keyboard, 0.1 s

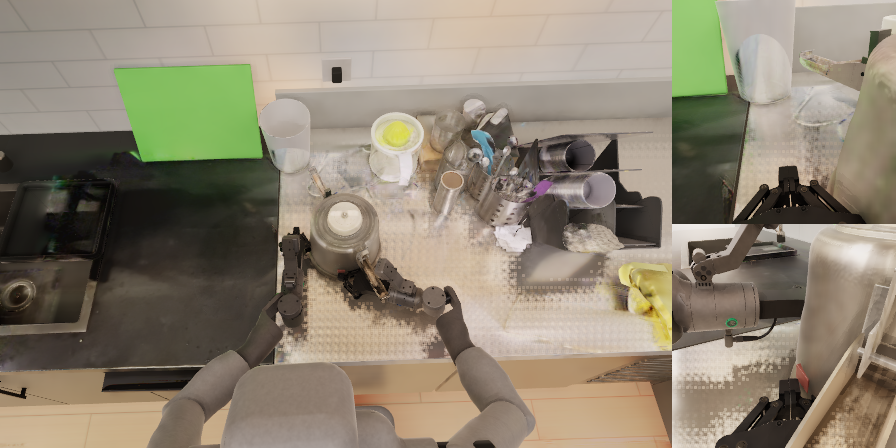R -4 1173 468, -93 14 34, 34 -1 94, 0. L -127 1167 609, 1 15 99, 100 -1 -1, 0. Camera 1222, -1 88 47, 100 1 0

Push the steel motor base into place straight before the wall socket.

L> d5 f3 w2 k1
